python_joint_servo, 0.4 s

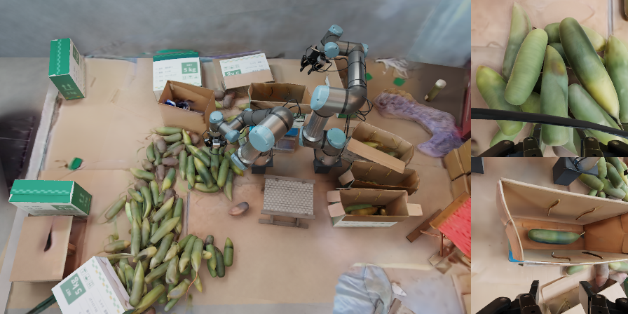R joints 79 -95 103 -86 -69 -11, 434 -64 470, -11 40 -91, 7 92 39, 50. L joints 135 -107 156 -138 -83 42, 41 491 205, -10 8 -99, -5 100 8, 40. Camera -949 364 2039, 45 0 -89, 0 -100 0
right.servo_j([1.373, -1.663, 1.796, -1.500, -1.198, -0.188])
right.gripper.move(0.050)
left.servo_j([2.361, -1.875, 2.723, -2.404, -1.445, 0.738])
left.gripper.move(0.040)

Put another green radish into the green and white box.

left.servo_j([2.372, -1.876, 2.739, -2.425, -1.450, 0.745])
left.gripper.move(0.077)
